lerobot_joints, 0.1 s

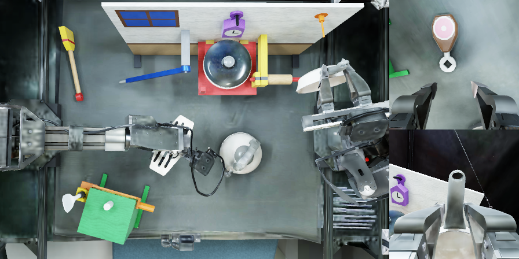R joints 26 -32 46 -79 106 92, 129 -270 347, 98 16 -10, 18 -95 26, 25. L joints 0 23 2 -8 71 31, -29 60 71, -12 12 -99, 86 -48 -16, 60. Camera 1 2 868, 2 -2 -100, 1 -100 2
{"right_j1.pos": 26.2, "right_j2.pos": -32.0, "right_j3.pos": 46.1, "right_j4.pos": -79.1, "right_j5.pos": 105.6, "right_j6.pos": 92.2, "right_grip.pos": 40, "left_j1.pos": -0.3, "left_j2.pos": 23.5, "left_j3.pos": 2.4, "left_j4.pos": -7.8, "left_j5.pos": 71.2, "left_j6.pos": 30.9, "left_grip.pos": 93}

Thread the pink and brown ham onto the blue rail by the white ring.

{"right_j1.pos": 20.4, "right_j2.pos": -31.1, "right_j3.pos": 49.3, "right_j4.pos": -82.3, "right_j5.pos": 104.7, "right_j6.pos": 98.1, "right_grip.pos": 0, "left_j1.pos": -2.6, "left_j2.pos": 26.5, "left_j3.pos": -1.4, "left_j4.pos": -4.7, "left_j5.pos": 74.7, "left_j6.pos": 27.5, "left_grip.pos": 94}
